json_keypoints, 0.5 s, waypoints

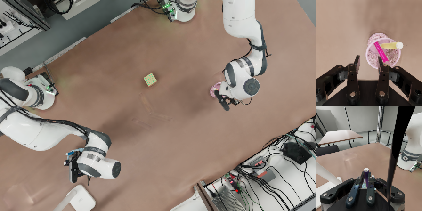R 435 -501 230, -41 -71 -56, -87 49 1, 15. L 583 421 136, -1 2 -100, -100 -3 1, 38. Camera 476 29 1382, -4 2 -100, 53 85 0
{"right": {"points": [484.7, -414.8, 298.0, 450.0, -509.1, 230.0, 419.9, -492.0, 230.5]}, "left": {"points": [583.6, 418.4, 255.9, 553.8, 420.5, 136.1, 611.9, 422.1, 135.8]}}

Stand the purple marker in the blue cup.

{"right": {"points": [484.7, -418.1, 297.2, 444.4, -510.2, 230.8, 426.7, -500.2, 230.7]}, "left": {"points": [592.9, 417.2, 245.3, 563.3, 417.5, 125.4, 621.3, 418.0, 125.1]}}
